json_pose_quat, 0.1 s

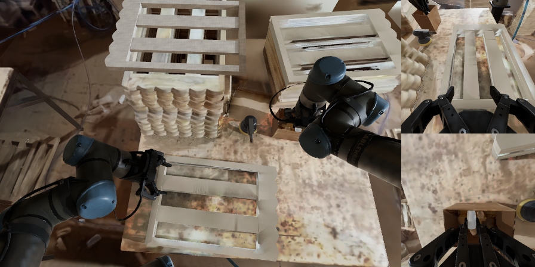R 583 -122 65, -2 -11 -99, 16 98 -12, 22. L 353 338 83, -3 -58 -81, -100 5 0, 87. Camera 194 203 829, 40 4 -91, 5 -100 -2
{"right": {"position": [0.583, -0.122, 0.065], "rotation": [0.004, -0.081, -0.995, 0.058], "gripper": 0.022}, "left": {"position": [0.353, 0.338, 0.083], "rotation": [0.221, 0.654, -0.692, 0.211], "gripper": 0.087}}

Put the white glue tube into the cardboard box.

{"right": {"position": [0.582, -0.122, 0.058], "rotation": [0.005, -0.080, -0.995, 0.059], "gripper": 0.000}}
